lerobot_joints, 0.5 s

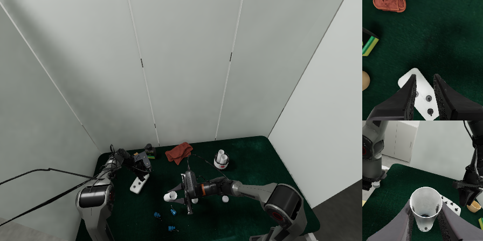R joints 41 99 -44 -67 -53 19, 196 80 225, -1 97 -25, 95 9 31, 31. L joints 1 111 -75 -30 53 85, 388 227 117, 15 -37 -92, -92 -40 1, 25. Camera -80 37 975, 70 -4 -71, -8 -100 -3
{"right_j1.pos": 41.3, "right_j2.pos": 99.0, "right_j3.pos": -44.3, "right_j4.pos": -67.3, "right_j5.pos": -52.9, "right_j6.pos": 19.4, "right_grip.pos": 31, "left_j1.pos": 0.6, "left_j2.pos": 111.4, "left_j3.pos": -74.6, "left_j4.pos": -29.6, "left_j5.pos": 53.4, "left_j6.pos": 85.1, "left_grip.pos": 25}

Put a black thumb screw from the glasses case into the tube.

{"right_j1.pos": 41.3, "right_j2.pos": 99.0, "right_j3.pos": -44.3, "right_j4.pos": -67.3, "right_j5.pos": -52.9, "right_j6.pos": 19.4, "right_grip.pos": 0, "left_j1.pos": 1.6, "left_j2.pos": 114.8, "left_j3.pos": -77.4, "left_j4.pos": -25.9, "left_j5.pos": 52.8, "left_j6.pos": 82.3, "left_grip.pos": 24}
